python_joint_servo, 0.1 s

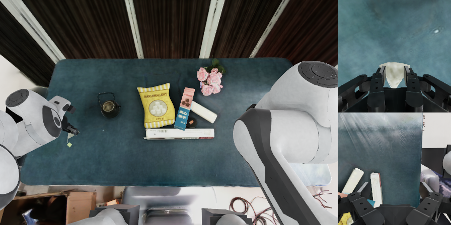R joints 1 -40 -1 -155 -1 113 46, 323 -251 288, -3 -1 -100, -100 0 3, 85. L joints 19 7 10 -149 -4 157 10, 387 467 70, 2 0 -100, -39 -92 -1, 31. Camera 135 -5 872, 41 3 -91, 4 -100 -1
right.servo_j([0.017, -0.697, -0.011, -2.703, -0.016, 1.974, 0.800])
right.gripper.move(0.085)
left.servo_j([0.325, 0.125, 0.177, -2.601, -0.075, 2.734, 0.182])
left.gripper.move(0.031)

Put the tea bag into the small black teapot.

left.servo_j([0.214, 0.056, 0.122, -2.511, -0.017, 2.568, -0.055])
left.gripper.move(0.000)
